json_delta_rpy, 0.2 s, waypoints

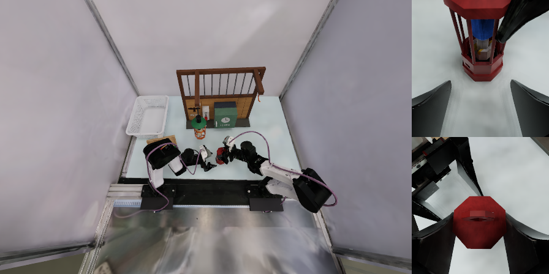R 207 -61 113, 45 82 -35, 87 -48 -3, 57. L 193 -13 39, 27 -93 -24, -96 -28 0, 84. Camera -180 7 961, 50 2 -86, 1 -100 -2

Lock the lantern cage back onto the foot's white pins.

{"right": {"position": {"x": -0.1, "y": -0.1, "z": -0.9}, "rotation": {"roll": 0.2, "pitch": -0.2, "yaw": -0.5}, "grip": 0.20}, "left": {"position": {"x": 6.4, "y": -33.9, "z": -14.0}, "rotation": {"roll": -0.1, "pitch": 0.1, "yaw": -0.5}, "grip": 1.00}}
